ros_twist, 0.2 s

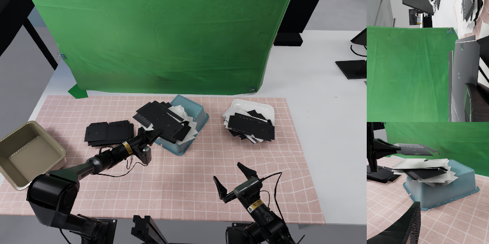R 174 -195 220, 85 50 -16, 51 -86 0, 100. L 345 72 205, 62 -78 -10, -10 5 -99, 0. Camera -101 -39 941, 56 1 -83, 2 -100 0

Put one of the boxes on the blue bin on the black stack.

right_twist: {linear: {x: 0.000, y: 0.000, z: 0.000}, angular: {x: 0.00, y: 0.00, z: 0.00}}
right_gripper: {position: 0.100}
left_twist: {linear: {x: 0.009, y: 0.120, z: 0.010}, angular: {x: 0.04, y: -0.09, z: 0.47}}
left_gripper: {position: 0.000}
